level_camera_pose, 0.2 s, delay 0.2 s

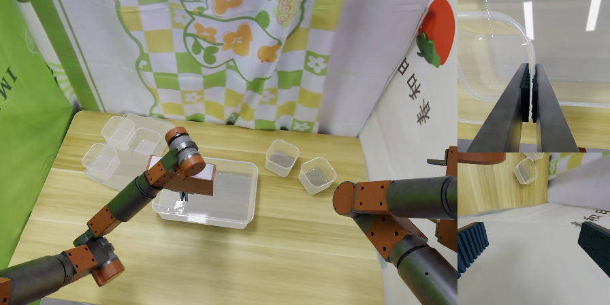R 373 575 275, 6 83 56, 9 -56 82, 88. L -118 864 394, -5 100 1, 99 5 -13, 2. Camera 953, 0 85 52, 100 0 0
R593644319506583556509444582088 L471716348495600501599505487002

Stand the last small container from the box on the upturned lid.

L471710349495600501599505487000
